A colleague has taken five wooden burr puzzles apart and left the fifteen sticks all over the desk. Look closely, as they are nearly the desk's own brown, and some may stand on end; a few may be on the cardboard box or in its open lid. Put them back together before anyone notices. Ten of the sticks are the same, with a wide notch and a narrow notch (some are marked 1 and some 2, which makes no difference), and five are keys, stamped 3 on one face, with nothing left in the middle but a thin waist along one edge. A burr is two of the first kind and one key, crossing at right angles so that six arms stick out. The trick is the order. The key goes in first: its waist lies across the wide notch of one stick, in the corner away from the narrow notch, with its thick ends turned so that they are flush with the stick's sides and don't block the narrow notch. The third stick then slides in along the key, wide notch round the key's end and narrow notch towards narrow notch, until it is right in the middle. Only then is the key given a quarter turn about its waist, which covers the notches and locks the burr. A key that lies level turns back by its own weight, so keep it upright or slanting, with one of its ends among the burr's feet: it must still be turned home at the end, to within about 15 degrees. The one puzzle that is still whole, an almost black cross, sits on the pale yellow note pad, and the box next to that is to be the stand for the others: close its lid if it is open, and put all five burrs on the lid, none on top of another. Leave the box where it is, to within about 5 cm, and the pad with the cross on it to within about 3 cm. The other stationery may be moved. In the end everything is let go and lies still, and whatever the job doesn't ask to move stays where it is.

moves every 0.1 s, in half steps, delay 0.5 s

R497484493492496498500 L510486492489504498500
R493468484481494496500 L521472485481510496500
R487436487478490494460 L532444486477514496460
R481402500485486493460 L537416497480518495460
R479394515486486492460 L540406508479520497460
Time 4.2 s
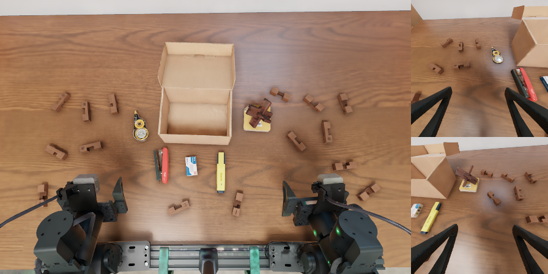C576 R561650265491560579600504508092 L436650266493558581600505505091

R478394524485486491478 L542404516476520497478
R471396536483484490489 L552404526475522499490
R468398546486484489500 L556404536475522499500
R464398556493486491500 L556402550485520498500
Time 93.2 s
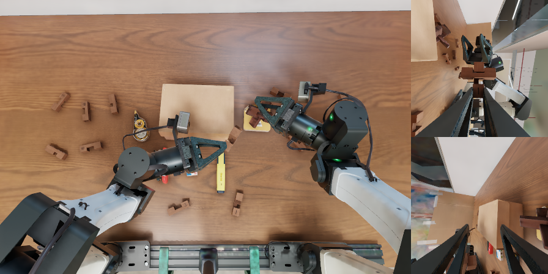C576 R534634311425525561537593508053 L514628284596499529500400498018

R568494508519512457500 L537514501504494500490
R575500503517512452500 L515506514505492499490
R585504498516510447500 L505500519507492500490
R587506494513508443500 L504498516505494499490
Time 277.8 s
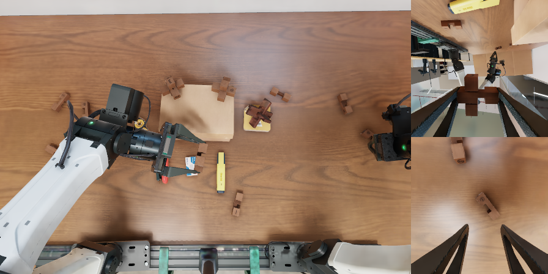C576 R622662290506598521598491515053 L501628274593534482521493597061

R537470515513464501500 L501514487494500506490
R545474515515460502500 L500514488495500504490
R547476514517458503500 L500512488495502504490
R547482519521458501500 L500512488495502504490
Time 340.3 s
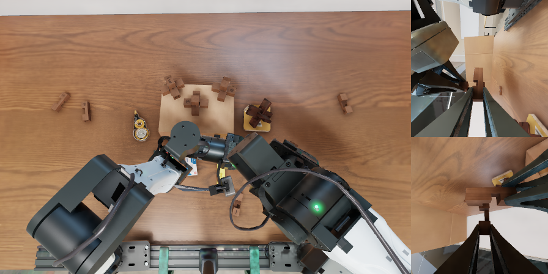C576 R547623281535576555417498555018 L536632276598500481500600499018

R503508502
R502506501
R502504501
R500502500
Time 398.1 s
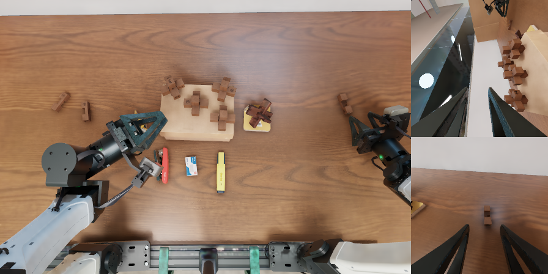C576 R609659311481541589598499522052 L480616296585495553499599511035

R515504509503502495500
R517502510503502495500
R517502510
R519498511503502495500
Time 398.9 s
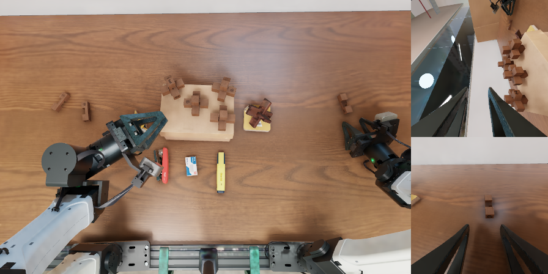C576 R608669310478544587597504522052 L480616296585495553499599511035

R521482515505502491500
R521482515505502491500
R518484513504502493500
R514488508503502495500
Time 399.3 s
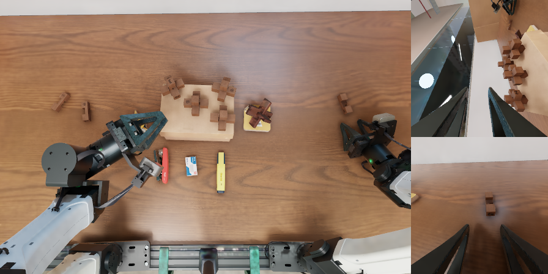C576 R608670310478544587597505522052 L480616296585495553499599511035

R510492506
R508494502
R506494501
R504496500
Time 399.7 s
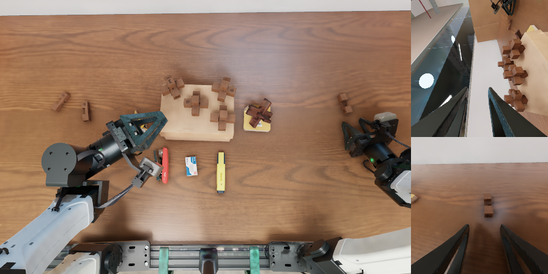C576 R609669311479543588597503522052 L480616296585495553499599511035

R502496501
R502496501
R502496501
R502496501
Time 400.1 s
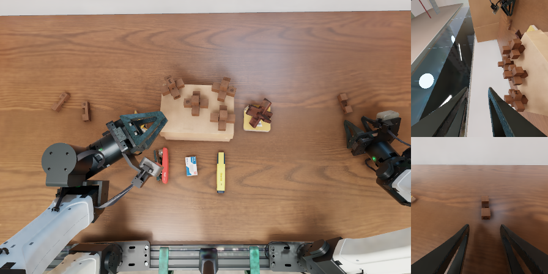C576 R610668311479542588598502522052 L480616296585495553499599511035

R500496500
R500496500
R500496500
R500496500
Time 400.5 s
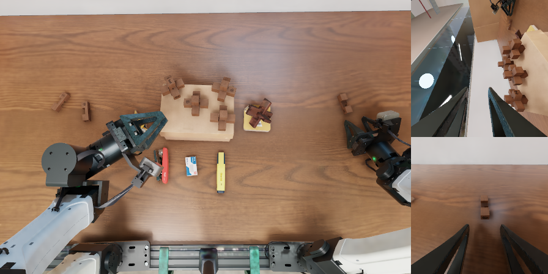C576 R610668311480543588598502521052 L480616296585495553499599511035

R500496500
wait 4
R498502520501498498500
R495502535
R498504543
R487516537
R483530527496500507500
R484536523494500510500
R483536520492500509500
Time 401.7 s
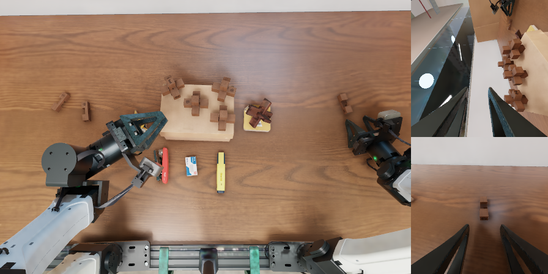C576 R612666313481541589598498521052 L480616296585495553499599511035

R483534520492500509500
R484532519493500508500
R486538512492500509500
R485540505491502511500
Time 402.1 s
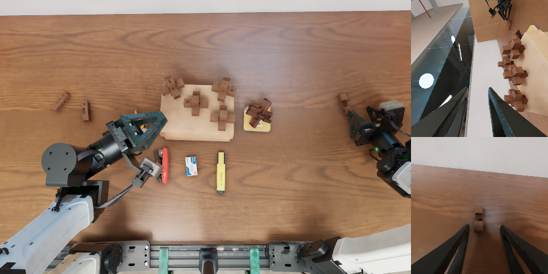C576 R612665319482540590597495522052 L480616296585495553499599511035

R487538502491502511500
R486534501492500509500
R486532501493500508500
R486530501493500508500
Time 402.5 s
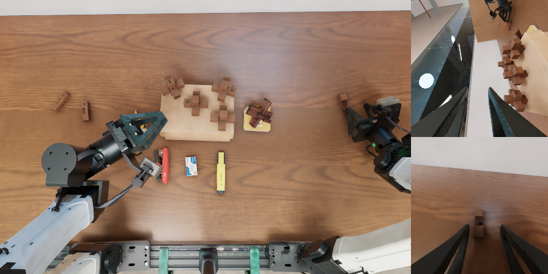C576 R611666321482540590597496522052 L480616296585495553499599511035

R486530501493500508500
R484530500492498509500
R486524501495498509500
R492512502
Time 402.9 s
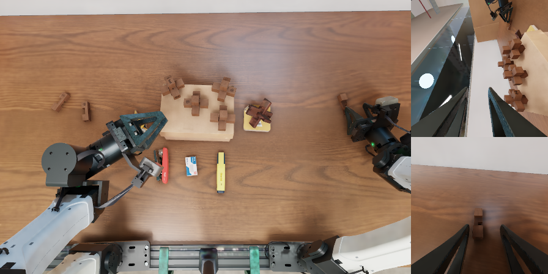C576 R612667321482540590598497521052 L480616296585495553499599511035

R496506502
hold
hold
hold
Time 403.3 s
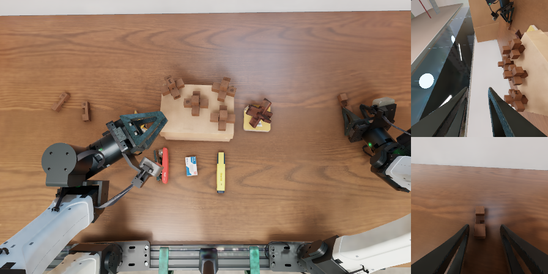C576 R610670321481542589598500521052 L480616296585495553499599511035

hold
R493502500
R490506501
R489506498
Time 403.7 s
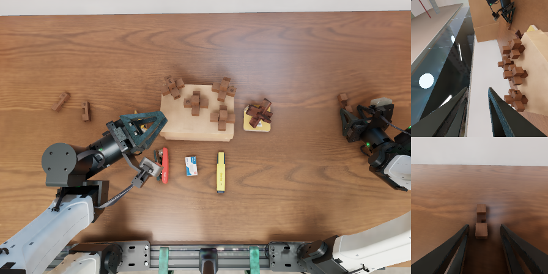C576 R610671321480542588598501521052 L480616296585495553499599511035

R493508496
R496506495
R496506495
R496506495
R496506495
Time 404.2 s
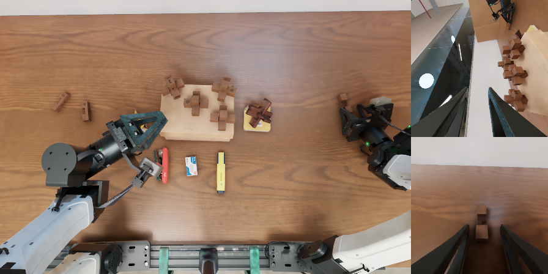C576 R609671322480542589598501522052 L480616296585495553499599511035

R496506495
R496506495
R496506495
R497506493
R497506493
R496504495
R499502497
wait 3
R501500498498500499460
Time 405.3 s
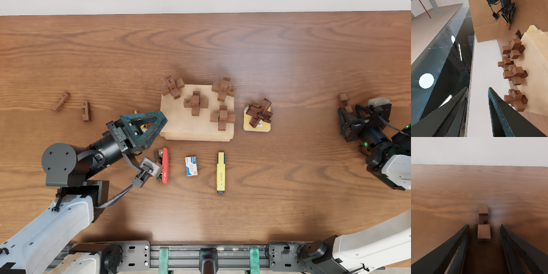C576 R609671322480542589598501522052 L480616296585495553499599511035

R500500500498500499460
R500500500498500499468
R500500500500500500483
R500498500500500500483
R500500500500500500483
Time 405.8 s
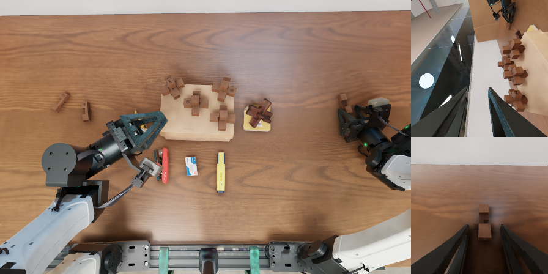C576 R608671322480542588598501522033 L480616296585495553499599511035

R500490500
R500480500
R500458500
R502436501
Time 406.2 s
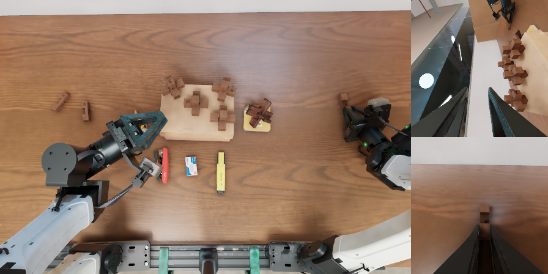C576 R609671322480542588598501522018 L480616296585495553499599511035

R500436507496502500490
R502442513490504505490
R501454522486506508490
R507448535488508504490
R507442539486510503490
R505440538485512502490
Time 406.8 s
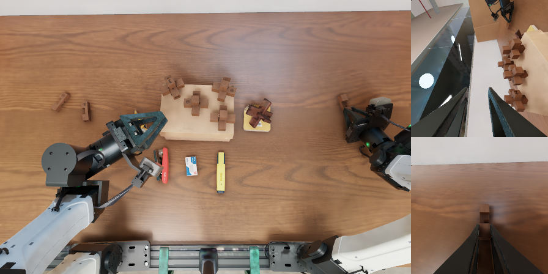C576 R607668320478547586598507521018 L480616296585495553499599511035

R503440534485512502490
R500442531482512503490
R496442526480512502490
R494440522479512499490
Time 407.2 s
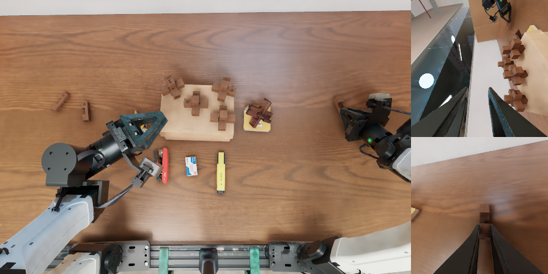C576 R603668319474559577597520517018 L480616296585495553499599511035

R491438518480512498490
R491436515480512498490
R490436508480512495490
R488436504480512495490
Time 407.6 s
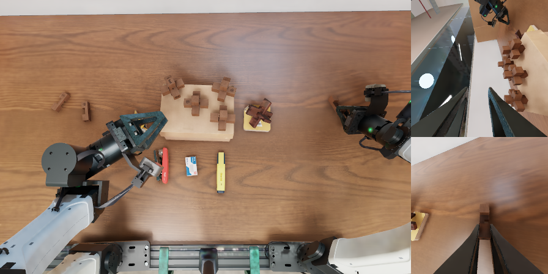C576 R599666319472572564595530508018 L480616296585495553499599511035

R487436499479512492490
R487436494479512492490
R487436487478510489490
R486438485479510488490
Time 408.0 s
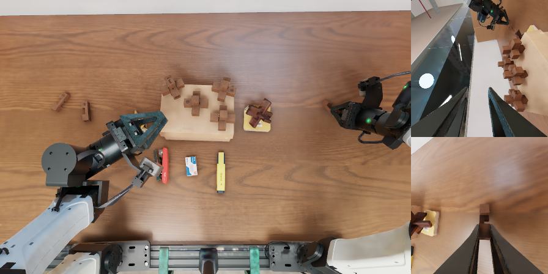C576 R593663316471583548594534498018 L480616296585495553499599511035

R488438481479510488490
R488440477479508488490
R490444473480508486490
R490446470481506484490
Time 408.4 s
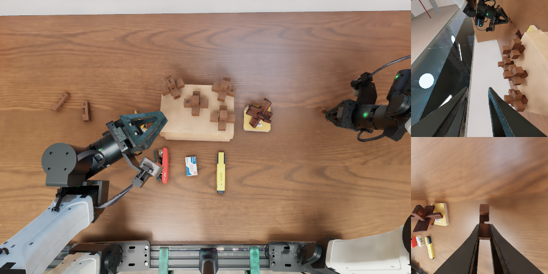C576 R587659309472591529594533487018 L480616296585495553499599511035

R490450466480506483490
R491454464480504483490
R492462463481504481490
R494466459481502481490
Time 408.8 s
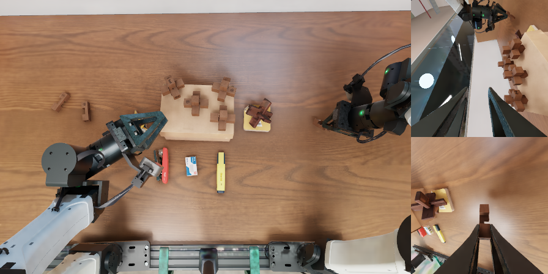C576 R581654300474596508594527480018 L480616296585495553499599511035

R497474458481502481490
R499484455480500483490
R498500452481500484490
R497516447480500486490
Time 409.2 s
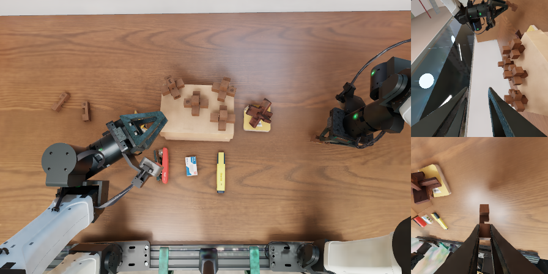C576 R576650289478597488595518475018 L480616296585495553499599511035

R496530444478500489490
R497532451482500491490
R498532461487500494490
R501534482494500494490
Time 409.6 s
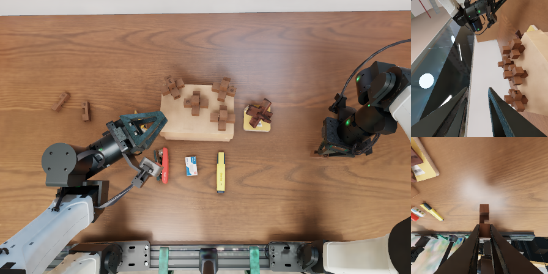C576 R574649280485595472596508475018 L480616296585495553499599511035

R504534498
R505532503
R503530502
R503526502
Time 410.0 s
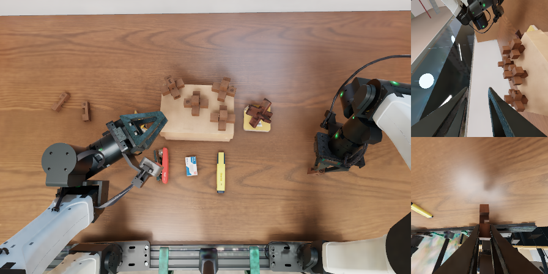C576 R573654270488591459597502475018 L480616296585495553499599511035

R502524504
R502520504
R502520504
R502522504
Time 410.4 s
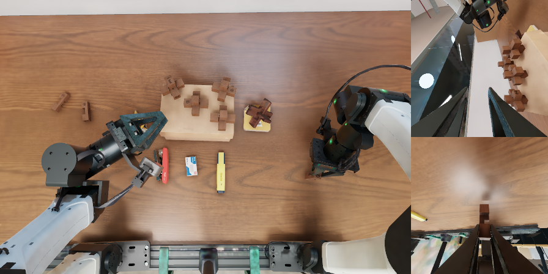C576 R573659270489591460597501475018 L480616296585495553499599511035

R502520504
R503514502
R502510504
R502508504
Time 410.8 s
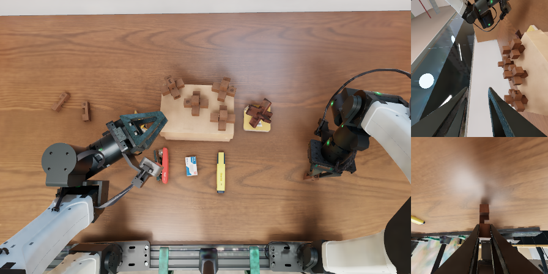C576 R573661270489591459597501475018 L480616296585495553499599511035

R502508504
R502508504
R502508501
R502508501
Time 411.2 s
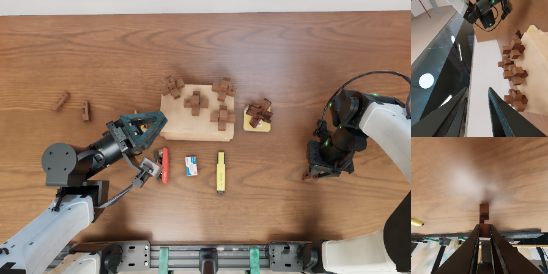C576 R573663269489591459597500475018 L480616296585495553499599511035

R502506501
R502506501
R503506499
R503506499
R502506501
R503506499
R503506499
R502506501
R500502500
R500500500
R500500500500500500536
R500500500500500500536
R500498500500500500526
R499494502
R499494502
R499494502
R499494502
R500482507509500501500
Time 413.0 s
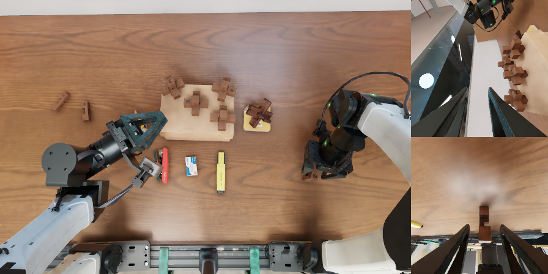C576 R573664270490591459597500475052 L480616296585495553499599511035

R502470513517500499500
R502452520527500498500
R503440525534500495500
R502452515529500494500 L493498515489496496500
R502468508522500495500 L489496531477492491500
R499480497516500496500 L483488544471488487540
R500484496515500495500 L480478553472484485540
R500482496518500494500 L475476557468482483534
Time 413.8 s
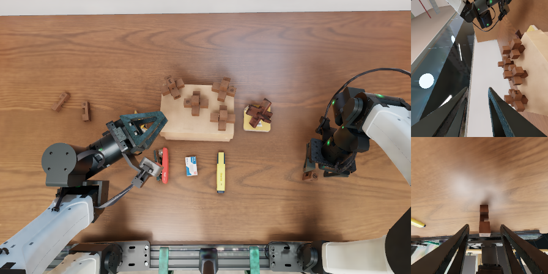C576 R574658272492595469597500475052 L480616296585495553499599511035

R500482496520500494500 L471476560466480482516
R499482495520500494500 L468480560466478479507
R500482493520502494500 L467482559466476479500
R501484494518502494500 L465492558464474478500
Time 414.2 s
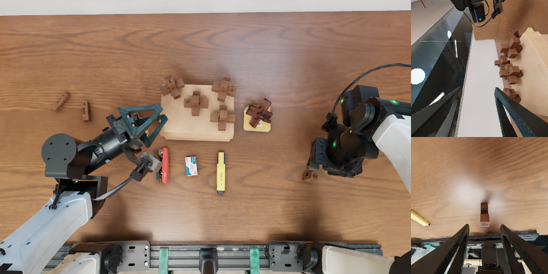C576 R573655272494597478597501475052 L479617301583500556503600496075

R501484494518502494500 L464498560461474479500
R500486493518500494500 L461502561460472478500
R497486489516500496500 L459502560461472476500
R500490493511500497500 L459504557462472477500
